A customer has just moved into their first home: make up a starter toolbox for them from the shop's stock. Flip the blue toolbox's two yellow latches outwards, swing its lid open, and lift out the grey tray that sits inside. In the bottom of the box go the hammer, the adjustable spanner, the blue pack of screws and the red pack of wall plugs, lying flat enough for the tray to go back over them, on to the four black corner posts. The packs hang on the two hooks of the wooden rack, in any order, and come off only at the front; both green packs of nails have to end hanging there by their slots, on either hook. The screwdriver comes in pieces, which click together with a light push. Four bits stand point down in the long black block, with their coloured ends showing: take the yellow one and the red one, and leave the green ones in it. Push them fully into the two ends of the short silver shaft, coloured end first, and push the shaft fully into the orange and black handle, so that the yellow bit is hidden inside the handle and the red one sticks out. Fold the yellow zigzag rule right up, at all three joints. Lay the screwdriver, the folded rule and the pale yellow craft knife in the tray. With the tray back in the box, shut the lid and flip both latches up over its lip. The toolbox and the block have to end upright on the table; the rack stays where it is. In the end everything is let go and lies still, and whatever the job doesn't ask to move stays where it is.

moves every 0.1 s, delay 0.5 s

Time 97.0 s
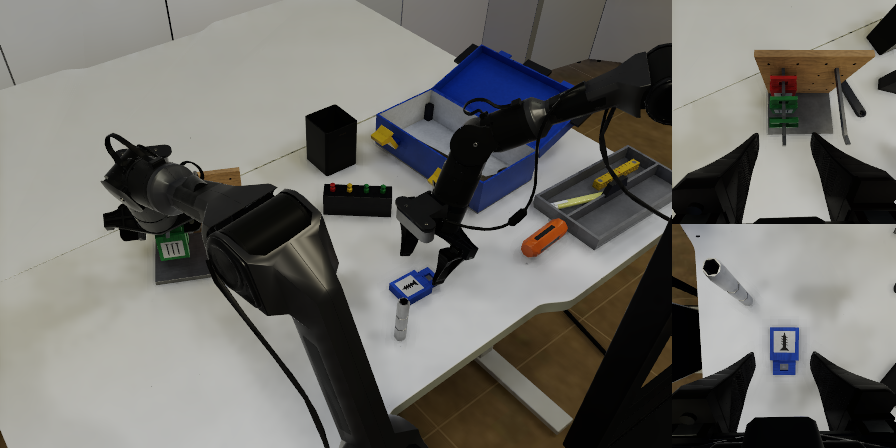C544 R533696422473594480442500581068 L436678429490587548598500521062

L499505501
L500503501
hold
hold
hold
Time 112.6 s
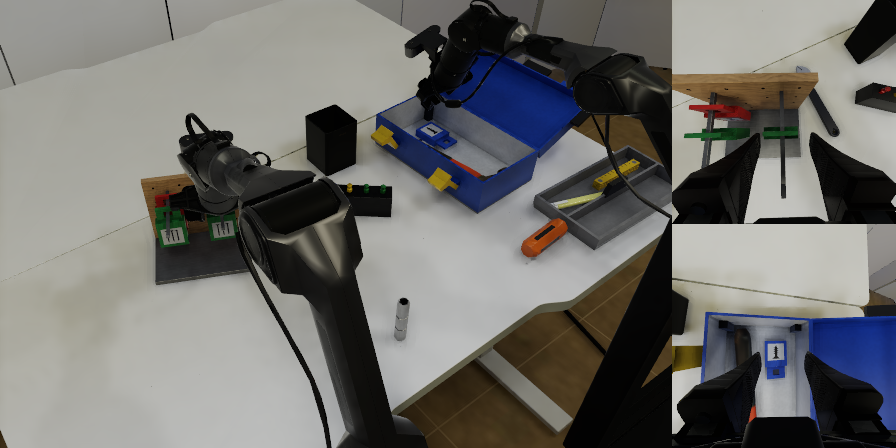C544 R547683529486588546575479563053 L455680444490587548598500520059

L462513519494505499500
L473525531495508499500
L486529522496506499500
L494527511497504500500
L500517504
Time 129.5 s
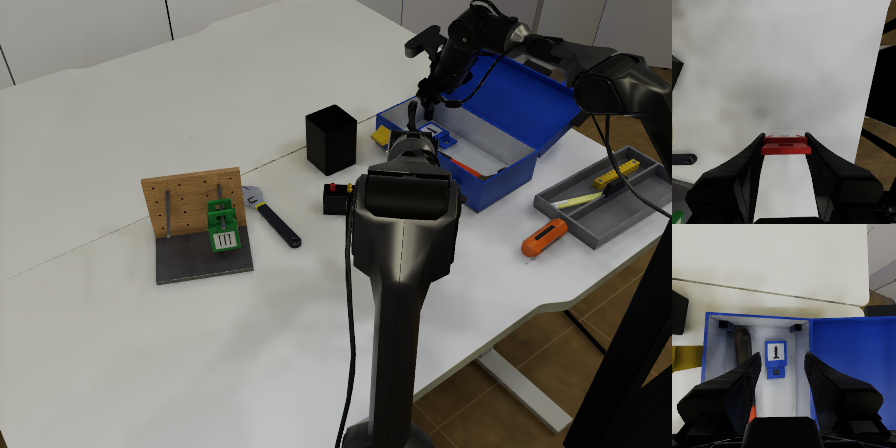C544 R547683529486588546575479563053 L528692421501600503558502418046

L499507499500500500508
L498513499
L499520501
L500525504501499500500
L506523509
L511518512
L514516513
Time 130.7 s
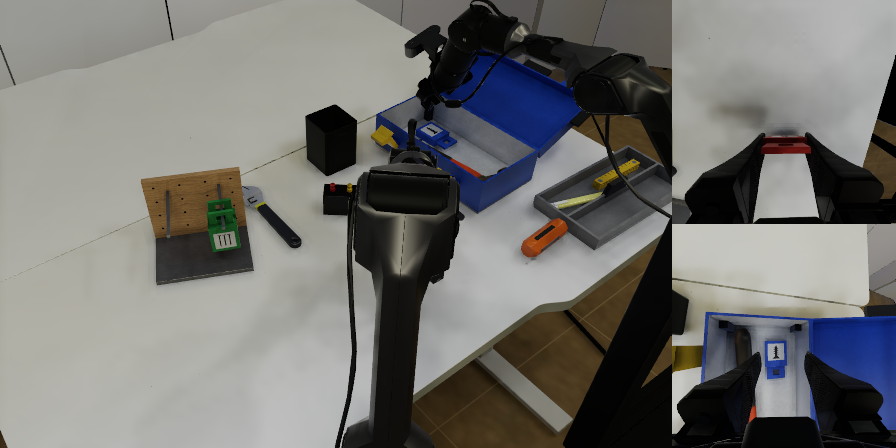C544 R547683529486588546575479563053 L529701421500600500558500419046

L505510503
L505509503
L505508503
L504508503
L504507502500500500514
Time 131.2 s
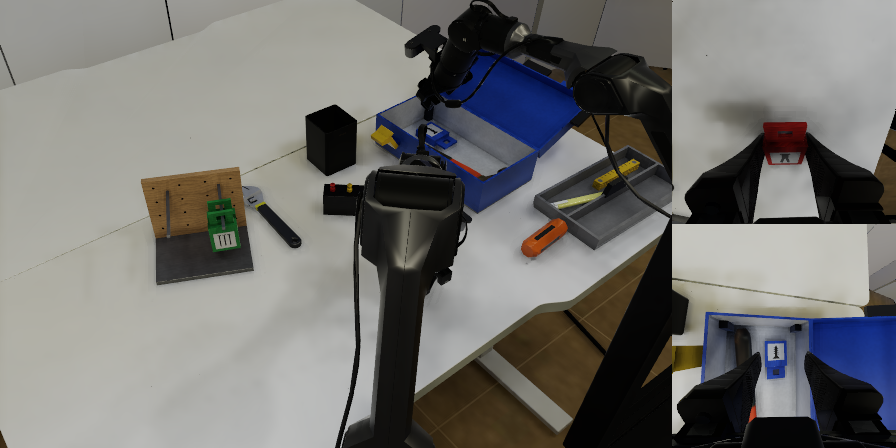C544 R547683529486588546575479563053 L532705424500600501558501419046

L503504502500500500507
L502500502
L501497502
L501498501
L501498501
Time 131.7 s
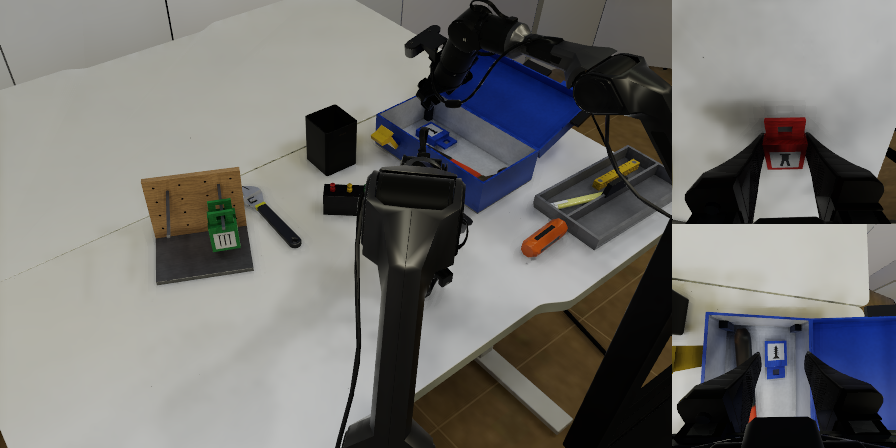C544 R547683529486588546575479563053 L533707424500600501558501418051

L501498501
L501498501
hold
L500498501
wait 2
R504497492499498499500 L499491500
R507495485499496498500 L499484500
R509490466497490497500 L488474510503491502500
R508486451496484496500 L477465519505482503500
R503486438495479496500 L460467532510469505495
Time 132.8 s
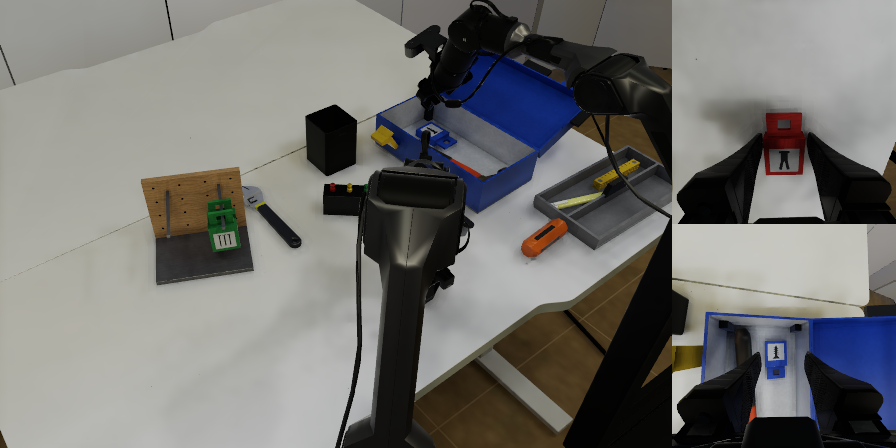C544 R547683529486588546575479563053 L533708424500600501558501418053

R500487431495477496500 L446472540513461507495
R496492428495475496505 L437479543516456507494
R494495427495474496505 L434483543517454507500
R491499427495473496505 L432490540518454505495
R489501427495472496500 L431493540521454503500
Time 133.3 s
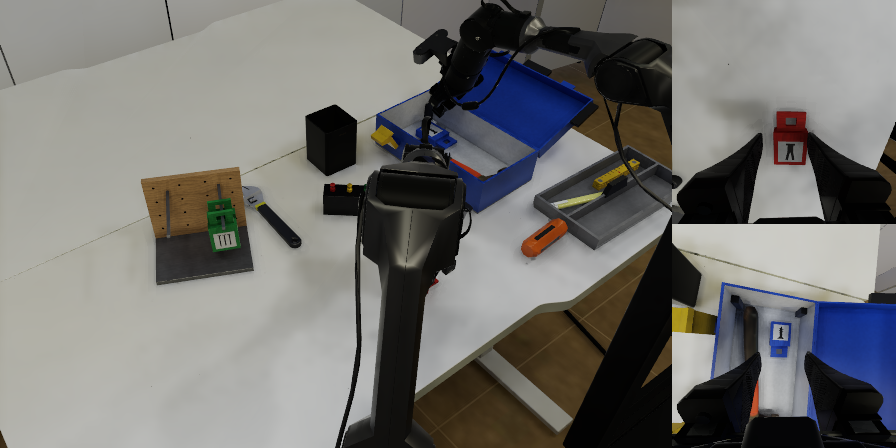C544 R551680517487591540567478571053 L532701429498600505566505425052

R487505427495472496500 L429496539523456502495
R486507428495471496500 L428497538525457501500
R485511428495471496500 L430500535525459499500
R484514429495470496500 L432503531526462498500
R483517430495470496506 L447504523521471497500
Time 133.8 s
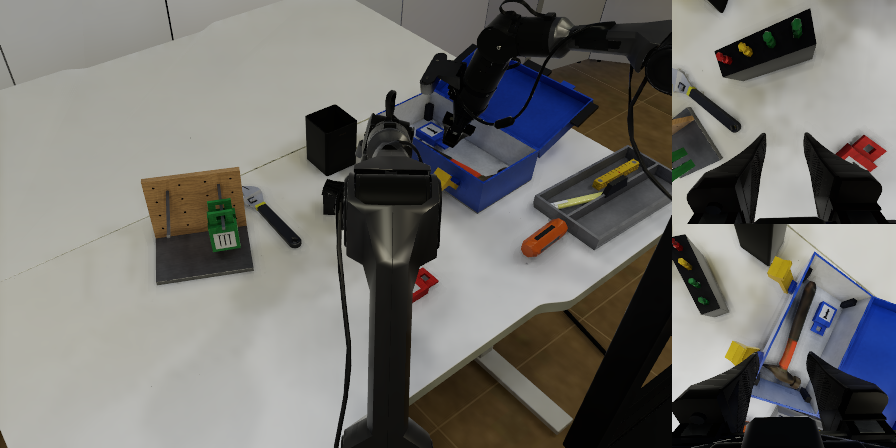C544 R549677484481595525533482593059 L505694448479595522596524486043

R482519431495470496506 L461504516515480498500
R480523433495470496500 L479502509509490499500
R479529434494470496500 L489499505505496500500
R477534440494472496500 L493498502
R473534446495474496500 L494498501
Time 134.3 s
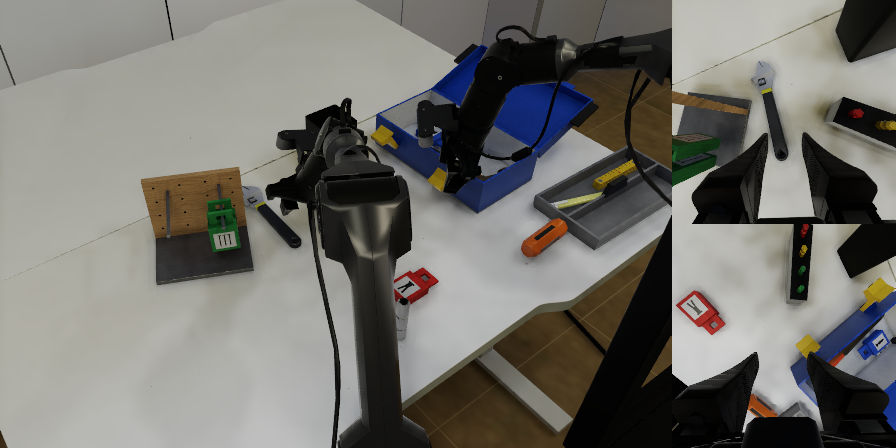C544 R543680454479597509492489599062 L478695462463586535586518547040

R475527461497481498500 L494499500
R479521473498487499500 L494499499
R489514485498493499500 L496499500
R494508494499497499500 L497499500
R498505498
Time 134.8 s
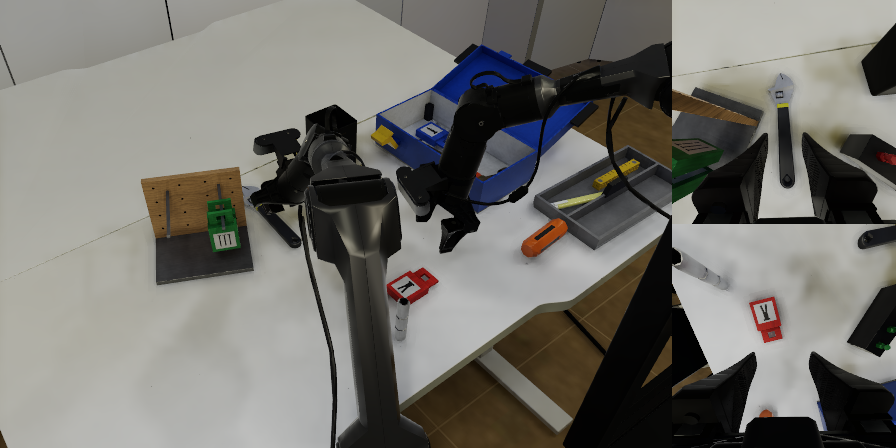C544 R535690428484599494453497588065 L474696464462584538582513555040

R500504499
R501504499
R501504499
R501503499
R501502499
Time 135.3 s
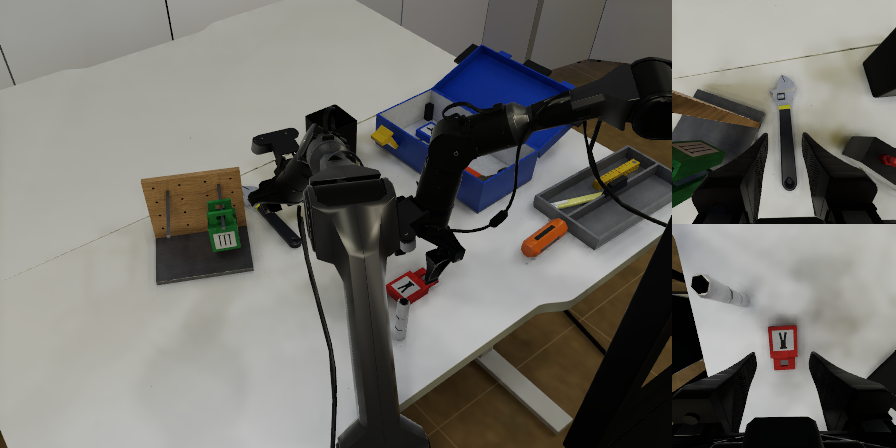C544 R530695422485598491443499582065 L473696464461584538582513555040

hold
hold
hold
R499508499499499500500
R497515499499497501500
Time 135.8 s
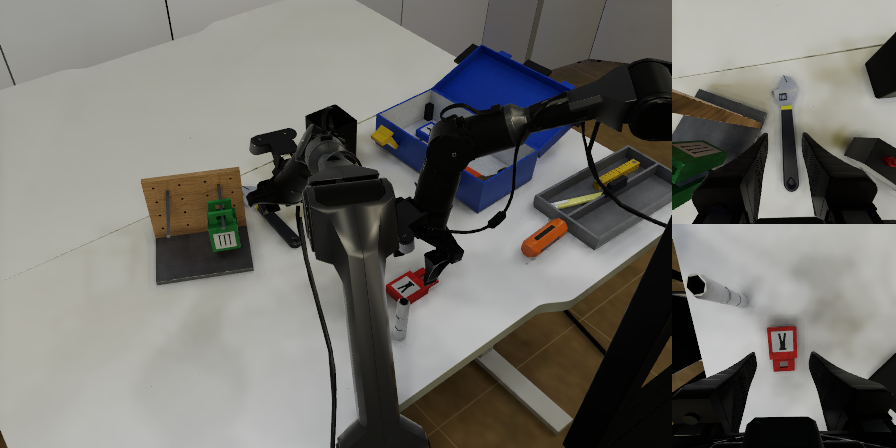C544 R530695422486599491443499582065 L472696464461584538582513556040

R496525497500495501500
R494532497500495501500
R495529498500497500500
R496524498
R498514498
R498506499
R499502500
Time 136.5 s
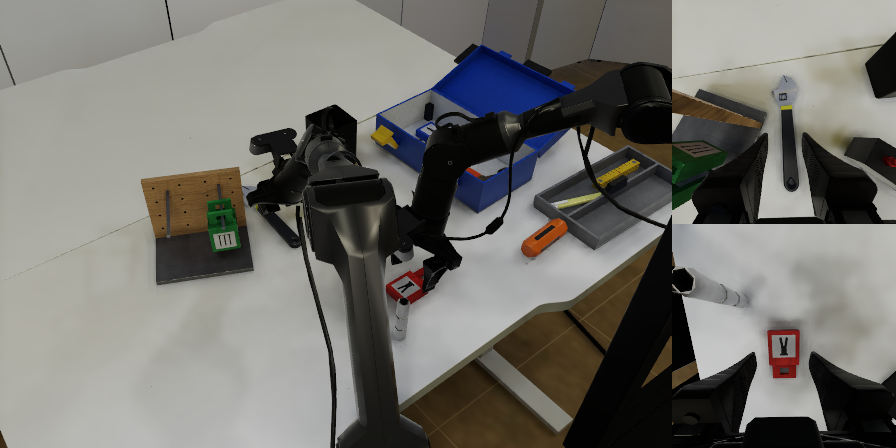C544 R529701421486598489439500579065 L472696464461584538582513556040

hold
hold
hold
R500502500501500501460
R501502500500500501460
